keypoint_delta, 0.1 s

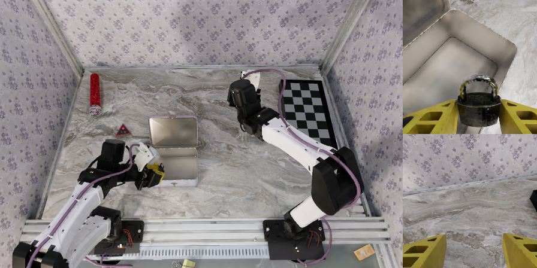R 139 724 605, 6 42 90, 99 9 -10, 46. L -150 843 348, 75 60 28, 51 -26 -82, 31. Camera 952, -1 86 51, 100 1 0

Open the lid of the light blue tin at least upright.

R528511500503511493494511494 L511482507484511533480506515
